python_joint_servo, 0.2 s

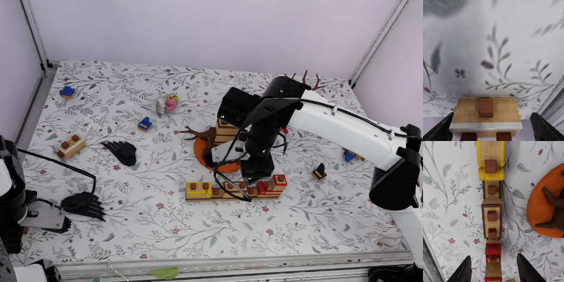R joints 59 141 140 -91 0 -34, 253 -10 111, -1 -1 -100, 100 1 -1, 53. L joints 22 74 32 -44 -15 112, 155 510 27, -2 26 -97, -100 -1 2, 85. Camera -122 206 699, 62 -18 -77, -10 -98 15
right.servo_j([1.038, 2.460, 2.441, -1.580, -0.004, -0.594])
right.gripper.move(0.053)
left.servo_j([0.390, 1.288, 0.552, -0.773, -0.259, 1.960])
left.gripper.move(0.085)

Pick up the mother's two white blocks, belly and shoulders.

left.servo_j([0.402, 1.309, 0.520, -0.687, -0.250, 1.979])
